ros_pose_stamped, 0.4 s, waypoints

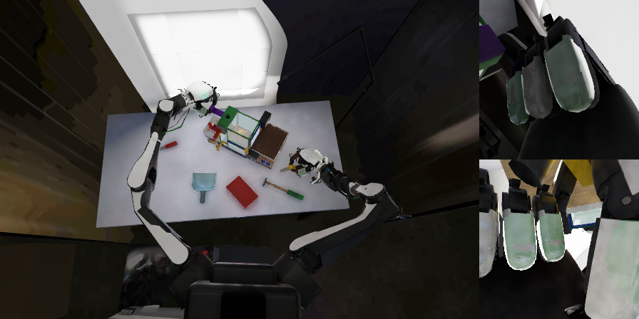R 386 -231 80, -16 93 -33, -98 -17 0, 19, tips 45 99 72, 49 54 77, 24 79 11, 36 79 -5, 51 78 -21. L 607 143 244, -15 -59 -80, 86 -48 19, 28, tips 21 -102 67, 22 -46 71, 16 -78 7, 32 -76 -5, 50 -74 -17. Camera 6 18 1191, 35 0 -94, 1 -100 1
right_pose: {position: {x: 0.3858, y: -0.2308, z: 0.0801}, orientation: {x: -0.624, y: 0.523, z: 0.444, w: 0.374}}
right_gripper: {position: 0.0194}
right_thumb: {thumb_x: 0.0451, thumb_y: 0.0988, thumb_z: 0.0720}
right_index: {index_x: 0.0491, index_y: 0.0536, index_z: 0.0769}
right_middle: {middle_x: 0.0243, middle_y: 0.0790, middle_z: 0.0108}
right_ring: {ring_x: 0.0361, ring_y: 0.0790, ring_z: -0.0054}
right_little: {little_x: 0.0508, little_y: 0.0777, little_z: -0.0207}
left_pose: {position: {x: 0.6067, y: 0.1428, z: 0.2437}, orientation: {x: 0.832, y: 0.454, z: -0.217, w: 0.233}}
left_gripper: {position: 0.0276}
left_thumb: {thumb_x: 0.0207, thumb_y: -0.1018, thumb_z: 0.0675}
left_index: {index_x: 0.0217, index_y: -0.0460, index_z: 0.0708}
left_middle: {middle_x: 0.0159, middle_y: -0.0775, middle_z: 0.0070}
left_ring: {ring_x: 0.0324, ring_y: -0.0765, ring_z: -0.0052}
left_little: {little_x: 0.0496, little_y: -0.0743, little_z: -0.0174}

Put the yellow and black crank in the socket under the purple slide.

right_pose: {position: {x: 0.3793, y: -0.2067, z: 0.1166}, orientation: {x: -0.639, y: 0.505, z: 0.458, w: 0.355}}
right_gripper: {position: 0.0000}
left_pose: {position: {x: 0.6070, y: 0.1496, z: 0.2379}, orientation: {x: 0.831, y: 0.463, z: -0.212, w: 0.225}}
left_gripper: {position: 0.0000}
